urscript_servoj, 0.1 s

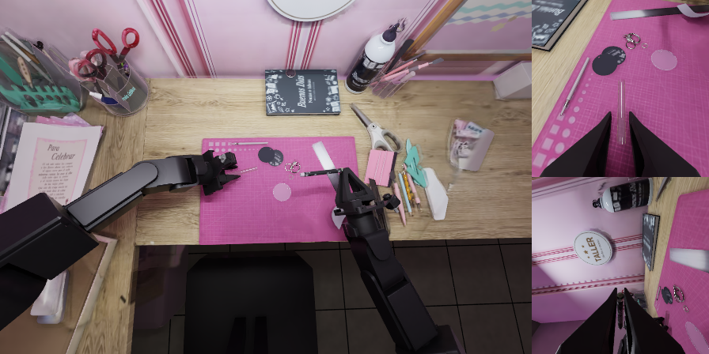R joints -2 36 22 -98 -133 7 -8, 470 -248 132, 97 23 2, -2 17 -98, 9. L joints 59 -24 -89 63 55 -29 -19, 500 20 20, 18 -68 -71, -97 -26 0, 25. Camera 368 -53 613, 19 -2 -98, -1 -100 2
servoj([-0.0285, 0.6208, 0.3767, -1.7072, -2.3266, 0.1202, -0.1442]) # right
rq_move(231) # right
servoj([1.0218, -0.4119, -1.5475, 1.1039, 0.9576, -0.5114, -0.3385]) # left
rq_move(191) # left

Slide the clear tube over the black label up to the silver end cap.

rq_move(255) # right
servoj([1.0203, -0.4093, -1.5488, 1.0961, 0.9554, -0.5149, -0.3336]) # left
rq_move(207) # left
